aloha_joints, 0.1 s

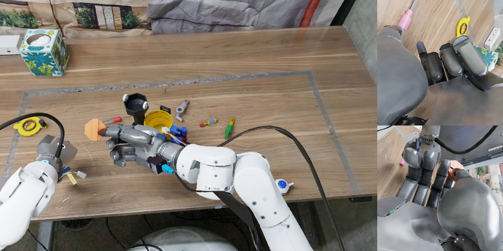R joints -58 -13 -22 -135 70 -58 -32, 411 159 276, 47 82 32, 44 9 -89, 3, tips -77 157 227, -76 169 225, -92 134 186, -105 129 163, -107 127 139. L joints 68 66 22 -131 75 21 -49, 416 331 68, 1 61 -79, 100 0 2, 30, tips -72 141 219, -70 182 220, -36 153 135, -15 153 131, 1 157 123. Camera 23 -17 876, 55 -3 -84, -5 -100 0
[1.182, 1.148, 0.392, -2.291, 1.301, 0.373, -0.859, 0.31, -0.072, 0.141, 0.219, -0.070, 0.182, 0.220, -0.036, 0.153, 0.135, -0.015, 0.153, 0.131, 0.001, 0.157, 0.123, -1.011, -0.223, -0.386, -2.358, 1.215, -1.004, -0.566, 0.03, -0.077, 0.157, 0.227, -0.076, 0.169, 0.225, -0.092, 0.134, 0.186, -0.105, 0.129, 0.163, -0.107, 0.127, 0.139]

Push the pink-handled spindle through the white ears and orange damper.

[1.080, 1.072, 0.524, -2.271, 1.462, 0.342, -0.987, 0.34, -0.072, 0.141, 0.219, -0.070, 0.181, 0.219, -0.036, 0.153, 0.135, -0.015, 0.154, 0.131, 0.001, 0.157, 0.123, -1.011, -0.223, -0.386, -2.358, 1.215, -1.004, -0.566, 0.00, -0.077, 0.157, 0.228, -0.076, 0.169, 0.225, -0.092, 0.134, 0.186, -0.105, 0.129, 0.162, -0.107, 0.127, 0.139]
